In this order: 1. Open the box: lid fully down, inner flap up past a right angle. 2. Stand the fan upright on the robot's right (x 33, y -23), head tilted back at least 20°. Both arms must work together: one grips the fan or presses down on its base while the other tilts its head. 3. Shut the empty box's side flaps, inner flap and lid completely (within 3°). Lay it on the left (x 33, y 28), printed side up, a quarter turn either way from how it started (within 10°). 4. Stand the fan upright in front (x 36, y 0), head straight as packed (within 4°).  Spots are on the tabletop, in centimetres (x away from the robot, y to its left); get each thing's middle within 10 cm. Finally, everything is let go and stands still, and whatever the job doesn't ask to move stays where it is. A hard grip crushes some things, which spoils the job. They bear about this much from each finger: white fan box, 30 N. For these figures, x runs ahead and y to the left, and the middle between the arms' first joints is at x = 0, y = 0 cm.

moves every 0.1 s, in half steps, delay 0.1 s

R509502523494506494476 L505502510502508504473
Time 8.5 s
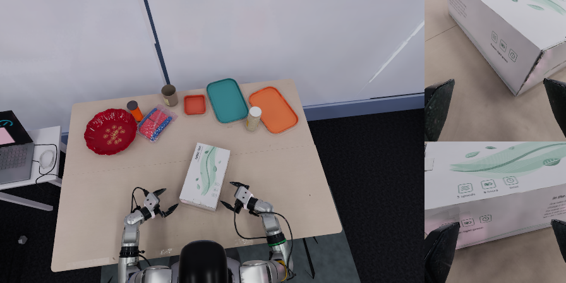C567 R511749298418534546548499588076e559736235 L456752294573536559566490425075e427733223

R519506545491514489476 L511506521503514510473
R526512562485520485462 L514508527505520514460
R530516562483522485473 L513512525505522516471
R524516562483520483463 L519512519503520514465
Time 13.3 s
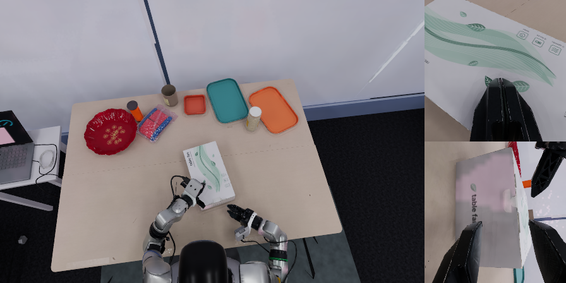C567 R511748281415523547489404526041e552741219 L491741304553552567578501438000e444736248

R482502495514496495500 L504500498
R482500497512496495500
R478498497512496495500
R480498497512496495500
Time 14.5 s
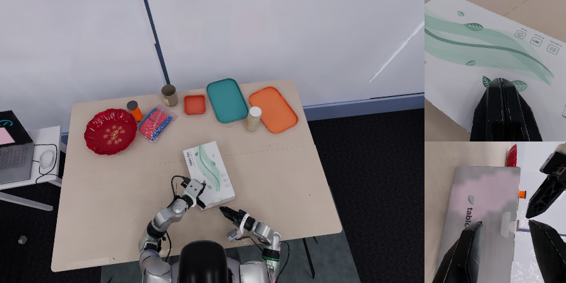C567 R506748280415522548481402511041e547744219 L491741304554552567578500437000e441734248

R496500496
hold
hold
hold
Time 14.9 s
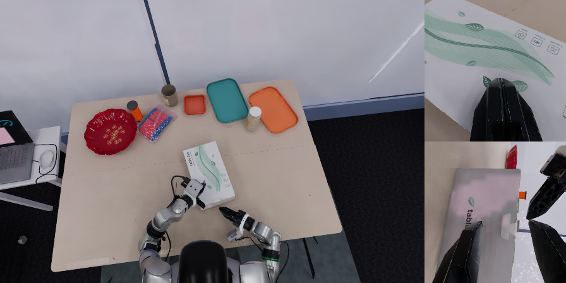C567 R505748280414522547481402511041e547744222 L491741304554552567578500438000e440734248

R495498522500496502500 L504514506
R493498546500492502500 L509526511
R487500547500494502500 L507532510
R484506533 L502534504
R487492515498500498500 L498524500
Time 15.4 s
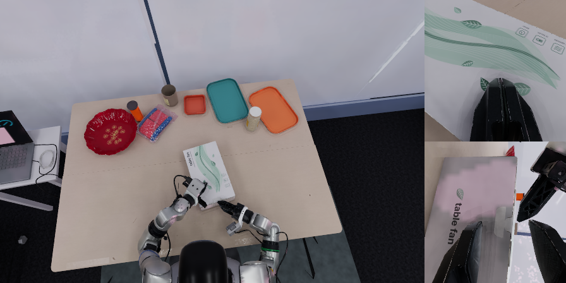C567 R503747286412520544483402510041e548744227 L493745305554551567578500437000e440734248

R493478510498500494500 L496512500
R498460506498500494500 L494512500
R498452504498500496500 L494512498
R495454510495500486500 L494512498
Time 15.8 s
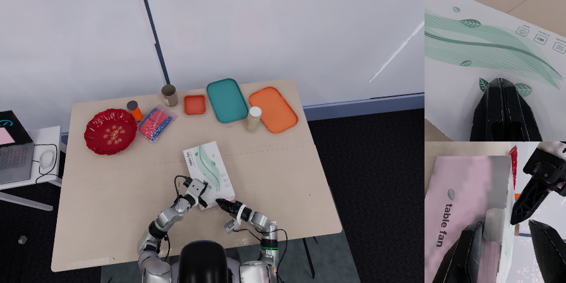C567 R502745287414527543477404513042e549743230 L493745306554550568578500437000e440735247

R491452516491500481500 L494512498
R484466527489500475500 L494512498
R482482533485502475500 L496512496
R489502515484498469500 L496510496
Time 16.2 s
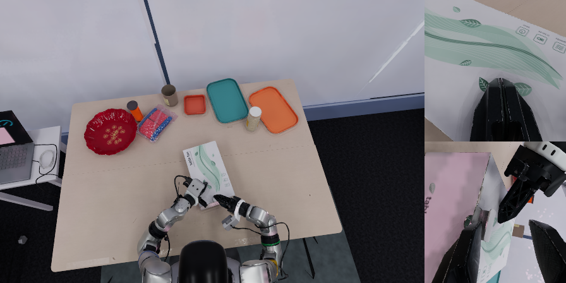C567 R500738291418540540464408518042e552741236 L493745306554549568578500438000e440735247

R496510496480494463500 L496508498
R500516492487496475500 L487488479498502502500
R500518496495498488500 L474466460498504502500
R504518502 L471452454
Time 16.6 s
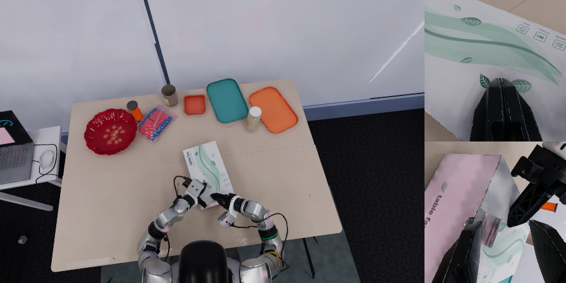C567 R499741289423555533451417525042e553738241 L490745303553553567578501437000e438734245

R510514497 L471456446504514494500
R515514485500502494500 L471466440509524490500
R517512481500502494500 L473476442511526491500
R517516475500502492500 L483470445513528485500
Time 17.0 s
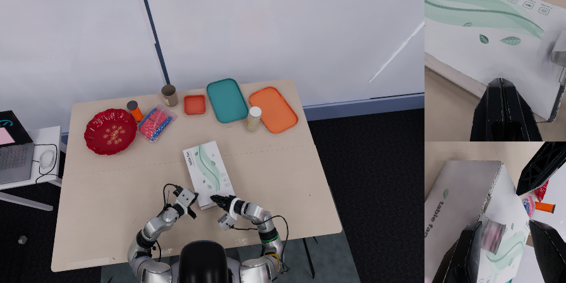C567 R499741287422552534453415523042e554739237 L482744290560555558570498429000e428731235

R520518471498504492500 L477472445515528485500
R519518475498504492500 L479472453517526487500e450454423
R524524469498502492500 L488480459521530487500e466460432
R524528465498502492500 L498488462521532487500
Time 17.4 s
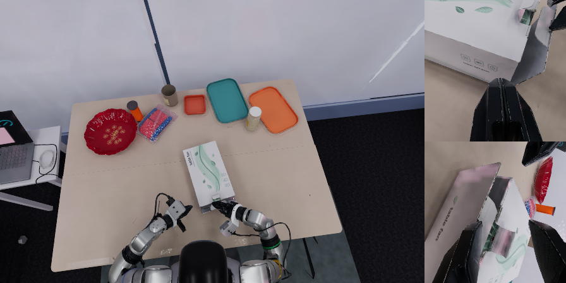C567 R501742281422553533452415523041e555740232 L478745280570551550560496420000e421726223

R524524471500504492500 L500494472517526489500
R525504489502506496509 L507498484516522493500
R526484504506508498509 L510502493512518495500
R526474508506508500505 L512508493510514495500
